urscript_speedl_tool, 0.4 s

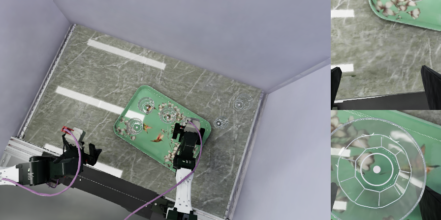R 113 1061 79, 16 64 75, 98 -1 -20, 86. L -313 906 -3, 37 71 59, 92 -20 -34, 86. Camera 1121, 0 99 17, 100 0 0

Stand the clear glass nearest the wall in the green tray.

speedl(in_tool([0.027, 0.014, -0.130, -0.06, 0.00, 0.06]), a=5) # right
rq_move(0) # right
speedl(in_tool([0.000, 0.000, 0.000, 0.00, 0.00, 0.00]), a=5) # left
rq_move(0) # left
